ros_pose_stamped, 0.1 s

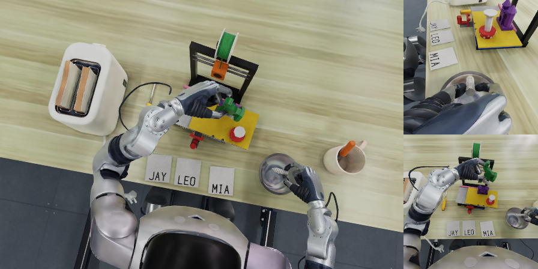R 198 -220 100, 21 81 -56, 97 -24 1, 12, tips -6 82 131, -3 108 130, -11 81 86, -26 81 86, -39 85 77. L 298 -24 265, -20 -91 -37, 96 -25 10, 13, tips 4 83 131, 2 111 132, 12 82 88, 27 82 88, 40 86 80. Camera 132 14 819, 17 1 -98, 19 -98 2
right_pose: {position: {x: 0.1983, y: -0.2205, z: 0.1001}, orientation: {x: -0.694, y: -0.544, z: -0.374, w: 0.288}}
right_gripper: {position: 0.0116}
right_thumb: {thumb_x: -0.0059, thumb_y: 0.0823, thumb_z: 0.1310}
right_index: {index_x: -0.0032, index_y: 0.1078, index_z: 0.1300}
right_middle: {middle_x: -0.0114, middle_y: 0.0806, middle_z: 0.0864}
right_ring: {ring_x: -0.0264, ring_y: 0.0814, ring_z: 0.0858}
right_little: {little_x: -0.0393, little_y: 0.0848, little_z: 0.0767}
left_pose: {position: {x: 0.2976, y: -0.0244, z: 0.2651}, orientation: {x: 0.673, y: 0.482, z: -0.416, w: 0.376}}
left_gripper: {position: 0.0135}
left_thumb: {thumb_x: 0.0043, thumb_y: 0.0826, thumb_z: 0.1309}
left_index: {index_x: 0.0024, index_y: 0.1108, index_z: 0.1320}
left_middle: {middle_x: 0.0117, middle_y: 0.0818, middle_z: 0.0881}
left_ring: {ring_x: 0.0268, ring_y: 0.0820, ring_z: 0.0882}
left_little: {little_x: 0.0401, little_y: 0.0859, little_z: 0.0795}

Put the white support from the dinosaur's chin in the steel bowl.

right_pose: {position: {x: 0.1952, y: -0.2229, z: 0.0956}, orientation: {x: -0.701, y: -0.543, z: -0.365, w: 0.284}}
right_gripper: {position: 0.0000}
right_thumb: {thumb_x: -0.0059, thumb_y: 0.0823, thumb_z: 0.1311}
right_index: {index_x: -0.0032, index_y: 0.1077, index_z: 0.1300}
left_pose: {position: {x: 0.2976, y: -0.0244, z: 0.2650}, orientation: {x: 0.673, y: 0.483, z: -0.416, w: 0.375}}
left_gripper: {position: 0.0000}
left_thumb: {thumb_x: 0.0041, thumb_y: 0.0822, thumb_z: 0.1311}
left_index: {index_x: 0.0024, index_y: 0.1107, index_z: 0.1320}
